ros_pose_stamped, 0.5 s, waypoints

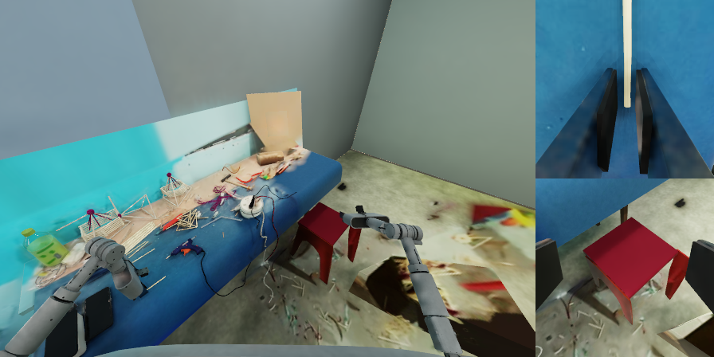R 663 -391 89, 80 2 -60, 3 -100 1, 88. L 336 517 12, 0 0 -100, -70 -72 0, 12. Base. Camera 27 0 783, 81 3 -59, 1 -100 -2
right_pose: {position: {x: 0.6628, y: -0.3913, z: 0.0890}, orientation: {x: -0.895, y: -0.016, z: -0.446, w: 0.005}}
right_gripper: {position: 0.0876}
left_pose: {position: {x: 0.3359, y: 0.5174, z: 0.0121}, orientation: {x: 0.927, y: -0.376, z: 0.002, w: 0.002}}
left_gripper: {position: 0.0120}
base: {forward: 0.0000, left: 0.0000, turn_left: 0.000}

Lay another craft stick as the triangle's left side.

right_pose: {position: {x: 0.6629, y: -0.3911, z: 0.0890}, orientation: {x: -0.895, y: -0.017, z: -0.446, w: 0.005}}
left_pose: {position: {x: 0.3541, y: 0.5388, z: 0.0454}, orientation: {x: 0.933, y: -0.359, z: -0.002, w: 0.002}}
left_gripper: {position: 0.0112}
